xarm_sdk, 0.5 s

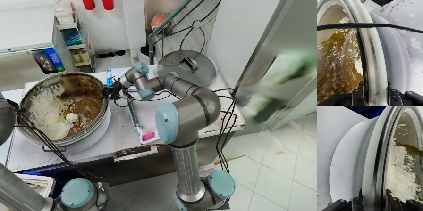R 502 250 187, -12 76 -64, -8 64 77, 38. L 435 693 187, 10 -71 -69, -10 68 -72, 38. Camera -171 -18 1081, 56 -4 -82, -6 -100 1
right.set_servo_cartesian([502.2, 250.3, 187.4, 130.0, -0.7, -171.7])
right.set_gripper_position(366)
left.set_servo_cartesian([435.0, 692.6, 186.7, -133.8, -0.4, -171.7])
left.set_gripper_position(365)

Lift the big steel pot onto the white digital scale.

right.set_servo_cartesian([502.4, 253.2, 207.0, 129.1, 0.2, -171.3])
right.set_gripper_position(4)
left.set_servo_cartesian([436.8, 691.8, 202.1, -133.7, -0.1, -171.7])
left.set_gripper_position(0)
